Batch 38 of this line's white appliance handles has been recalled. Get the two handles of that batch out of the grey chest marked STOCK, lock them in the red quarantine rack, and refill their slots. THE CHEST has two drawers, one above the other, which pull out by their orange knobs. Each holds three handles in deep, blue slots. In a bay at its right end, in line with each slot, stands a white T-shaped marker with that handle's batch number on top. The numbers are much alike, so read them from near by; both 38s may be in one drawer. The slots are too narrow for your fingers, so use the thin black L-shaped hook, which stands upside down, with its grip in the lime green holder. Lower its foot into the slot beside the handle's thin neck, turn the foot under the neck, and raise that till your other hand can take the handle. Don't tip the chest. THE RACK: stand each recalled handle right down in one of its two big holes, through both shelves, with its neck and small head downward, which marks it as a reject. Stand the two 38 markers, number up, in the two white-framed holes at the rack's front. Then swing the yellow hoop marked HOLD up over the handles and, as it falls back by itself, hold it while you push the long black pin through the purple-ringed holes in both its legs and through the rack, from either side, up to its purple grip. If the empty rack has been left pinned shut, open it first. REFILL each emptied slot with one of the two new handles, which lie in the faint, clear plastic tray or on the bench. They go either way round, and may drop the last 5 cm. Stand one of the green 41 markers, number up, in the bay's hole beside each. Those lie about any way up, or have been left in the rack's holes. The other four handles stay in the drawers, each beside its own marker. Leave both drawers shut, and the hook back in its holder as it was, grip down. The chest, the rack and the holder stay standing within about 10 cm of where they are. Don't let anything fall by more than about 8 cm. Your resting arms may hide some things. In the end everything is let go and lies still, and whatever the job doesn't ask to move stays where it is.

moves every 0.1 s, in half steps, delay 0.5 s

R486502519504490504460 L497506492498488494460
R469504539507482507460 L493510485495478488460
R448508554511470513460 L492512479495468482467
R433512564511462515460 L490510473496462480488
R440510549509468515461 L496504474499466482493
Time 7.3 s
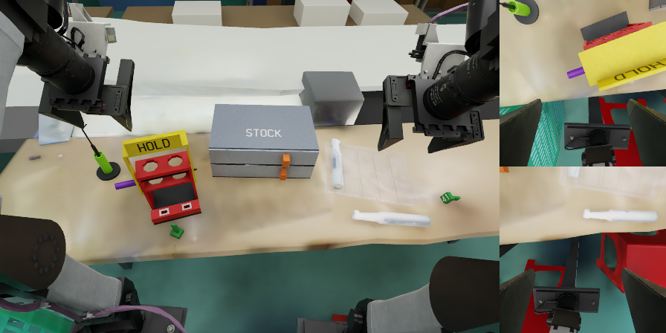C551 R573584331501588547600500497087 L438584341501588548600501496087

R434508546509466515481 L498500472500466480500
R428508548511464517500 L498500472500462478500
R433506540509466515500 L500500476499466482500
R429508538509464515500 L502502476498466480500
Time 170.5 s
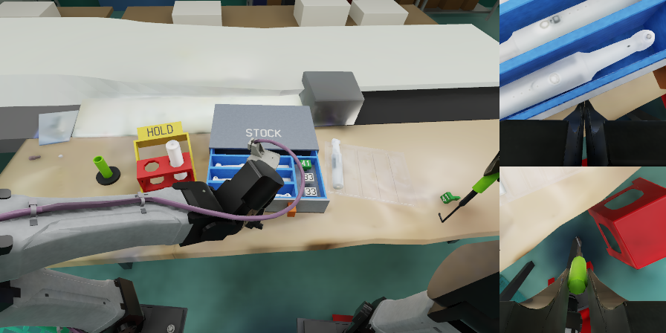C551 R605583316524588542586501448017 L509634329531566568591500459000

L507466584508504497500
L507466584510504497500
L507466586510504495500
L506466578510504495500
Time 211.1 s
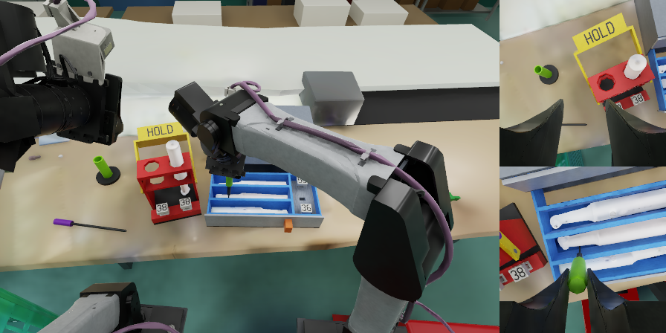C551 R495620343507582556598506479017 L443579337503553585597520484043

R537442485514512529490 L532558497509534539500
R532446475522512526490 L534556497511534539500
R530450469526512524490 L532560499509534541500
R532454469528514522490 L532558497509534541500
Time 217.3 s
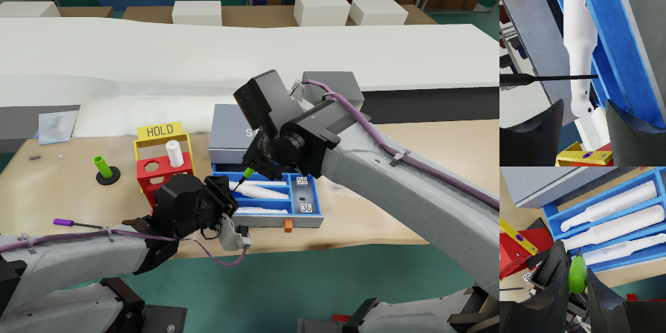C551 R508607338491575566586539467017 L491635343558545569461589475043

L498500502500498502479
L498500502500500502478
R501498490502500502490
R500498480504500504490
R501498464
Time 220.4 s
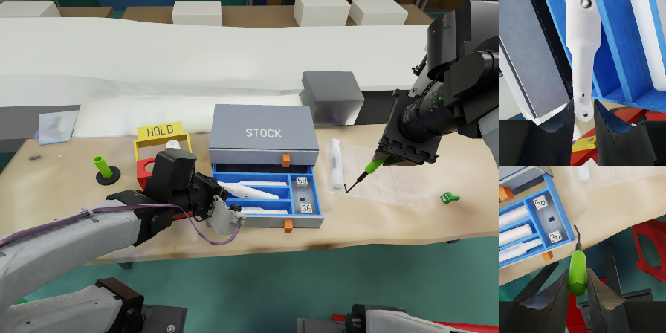C551 R564589328509584553593512464017 L484636344553562557467578446019

R544494496494484499490 L524438524498500478490
R534494497496486498490 L524440524496500476490
R528496496496488500490 L520442524490498477490
R528496496496490500490 L520444524490498479490
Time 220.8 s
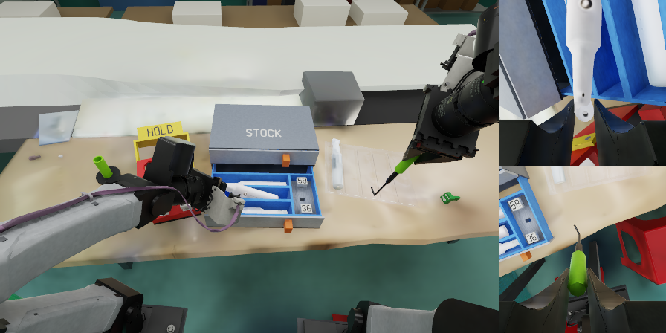C551 R580585326515586549593504465017 L483635345554569548472569433019

R518500497496492502490 L522442526498502480490
R504504500498492504490 L522442524494500478490
R496506500499494506490 L518444523484498475490
R494506499499496508490 L516446523478494474490
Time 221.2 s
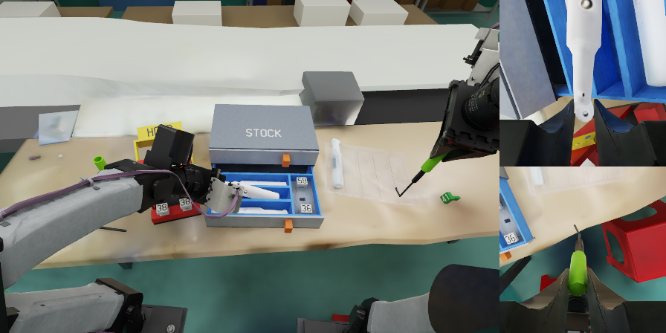C551 R588583326517587547595499468017 L483635345555573542477561424019

R494506499499496508490 L514450525476494474490
R494508499499498508490 L512454525478492476490
R494506500500498506490 L508456525482492479490
R496504500 L506466524493494485490
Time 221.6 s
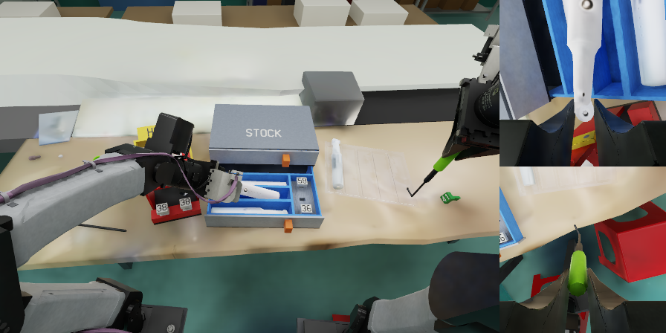C551 R591582325518587546595497470017 L483634344557575533482551416019

R498504500 L506472520501496488490
R498504498 L505478514503498492490
R500506498 L505484510503498494490
R500506498 L505488508501498494490
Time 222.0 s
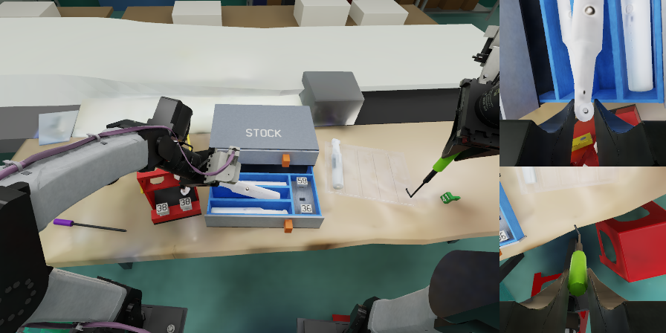C551 R591582325516587546596498471017 L484632344562576521488535407019

R500504498 L505488508501498494490
R500506498 L505488508501498494490
R500504498 L505488508501498494490
L505488508501498494490
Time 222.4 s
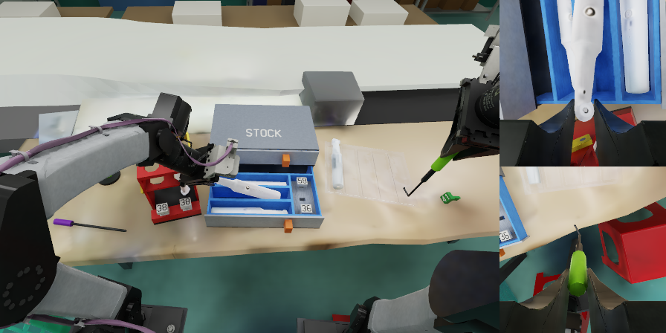C551 R590582326514587547596500471017 L485632344563575518490531406019

L505488508501498494490
L504488506501498494490
L502488506
L502490506
L502490506
L500492506
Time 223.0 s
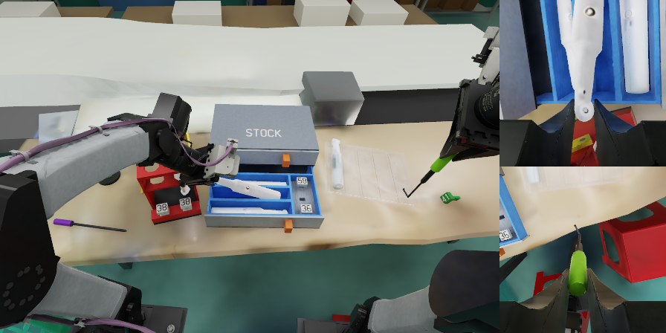C551 R590583325514587546596500471017 L485632344564575518490531406019

L500492506
L500492506
L500492506
L500492506
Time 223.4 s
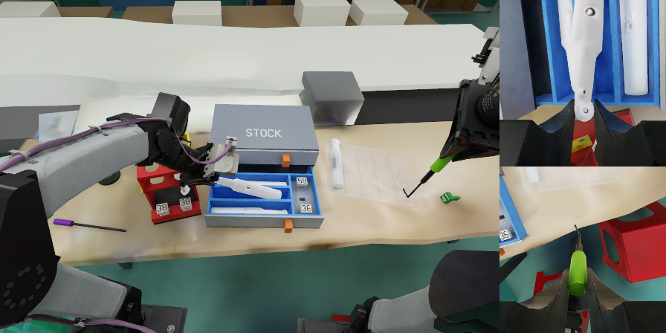C551 R590583325514588546596500471017 L485632344565574518491530405019

L500492506
L500492506
L500494506
L502494504
L502496502
L502496502
L502496502
L502496502
L502496502
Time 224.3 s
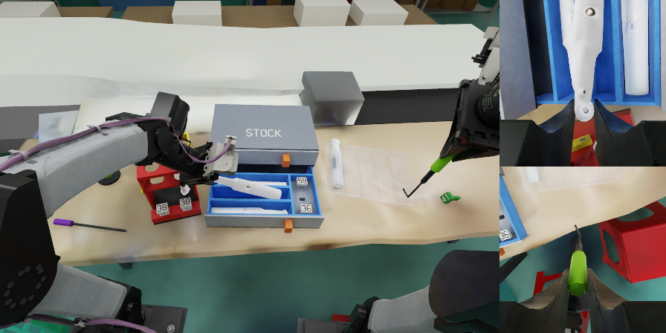C551 R590583325514588546596500471017 L485631344565574518492531405018

L502496502
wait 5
L505464508508500497490
L509430515514500497490
L513420513512500497490
L514428505508500497490
L522482480499500492490
L533528461491500487490
L541550458490498481490
L546566450486500477490
L546566452484500475490
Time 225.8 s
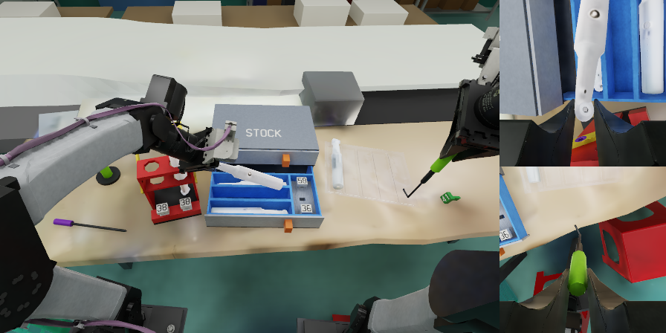C551 R590583325514588546596500471017 L486620348566571524492539408018

L542566452482500477490
L528558455479500484490
L518560456475502490490
L513560463477502492490
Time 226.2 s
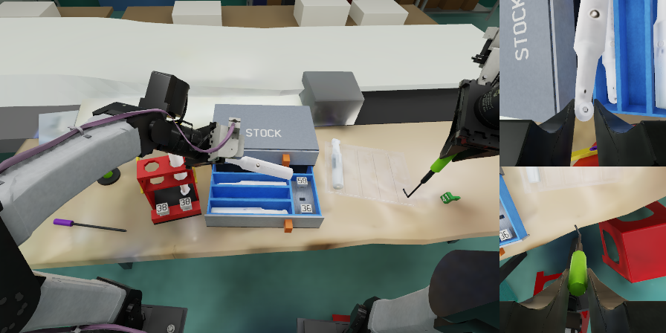C551 R590583325514588546596500471017 L491617349571563531495548413018

L513562465477502494490
L511568463476502496490
L509566463476504498490
L507568465478504498490
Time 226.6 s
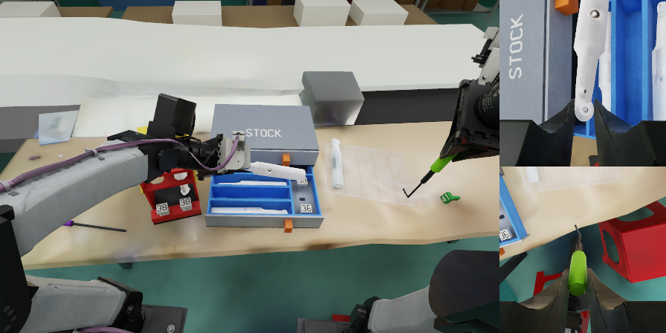C551 R590583325514588546596500471017 L497622347578554532502550413018

L509566467480504498490
L509568465478504498490
L509568463478504498490
L505562463478504498490
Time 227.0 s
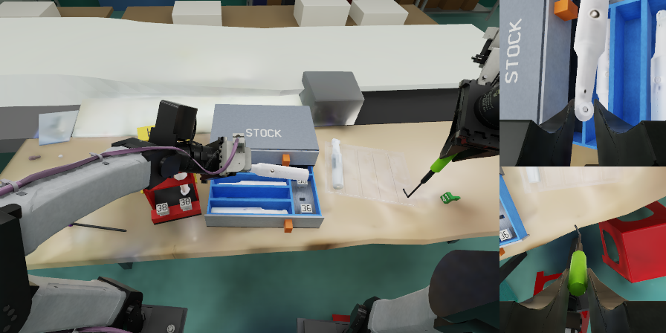C551 R590583325514588546596500471017 L499623347579551532503549413018

L503558464478504500490
L503554464478504502490
L501552466480502502490
L501552466480502502490
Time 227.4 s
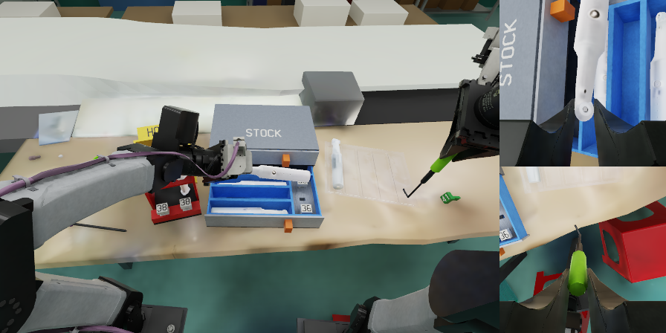C551 R590583325514588546596500471017 L500626348581549532504549413018

L501552466480502502490
L500540474484502501490
L501522484490502501490
L501508492
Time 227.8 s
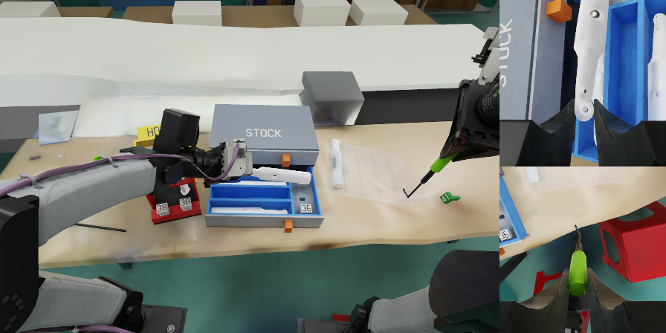C551 R590583325514588546596500471017 L501627347581549531504548413018

L501504494
L500504496
L498504496
L498504498
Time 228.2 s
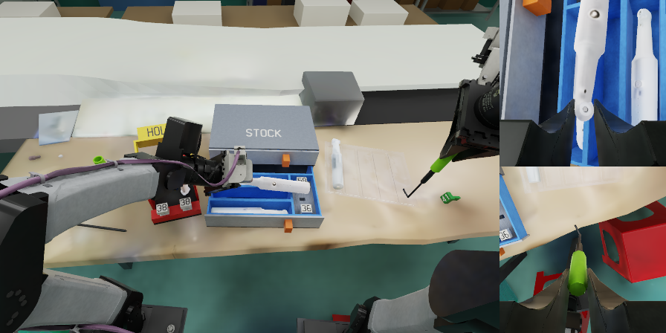C551 R590583325514588546596500471017 L501632344581552527504542409018

hold
hold
hold
hold
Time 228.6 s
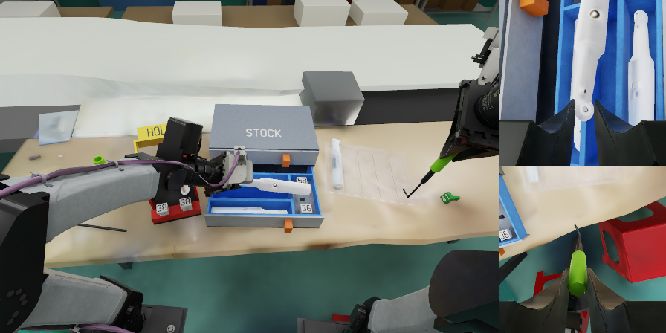C551 R590583325514588546596500471017 L501632343581552526503541409018

L500506500
L500512500502498500490
L500514500
L500514502502496500490
L500514502
L500516502
L498514502
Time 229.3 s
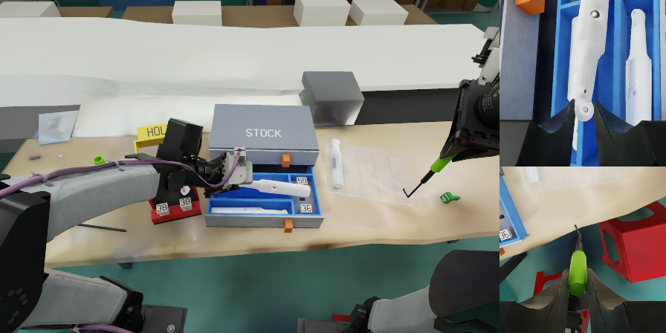C551 R590583325514588546596500471017 L501634342581552526503540408018

L498512502
L498510502
L496510502
L496510502
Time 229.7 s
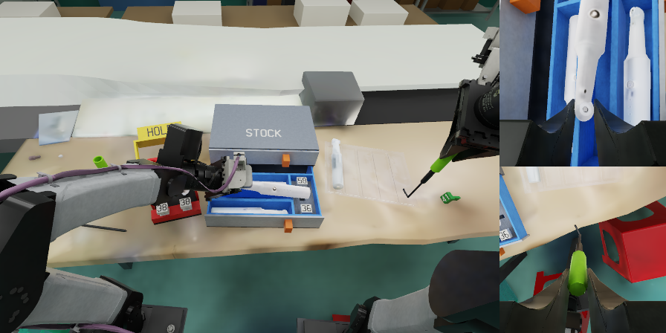C551 R590583325514588546596500471017 L501635342582551527504541409018

L496510502
L496510500
L496508500
L496506500
L498504500
